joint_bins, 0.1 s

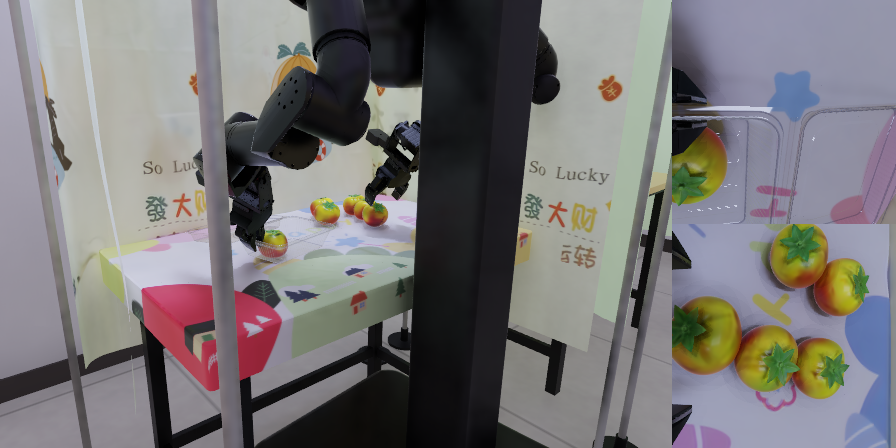R joints 28 -44 30 -126 -66 28 -57, 235 -198 73, 47 -4 -88, -7 -100 0, 98. L joints 36 22 9 -118 61 58 16, 245 227 47, 39 -32 -86, 14 -90 40, 12. Camera -656 837 404, 69 -67 -28, -69 -72 0

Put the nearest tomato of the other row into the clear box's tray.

127 129 129 130 129 128 129 232 128 128 128 128 128 128 128 12
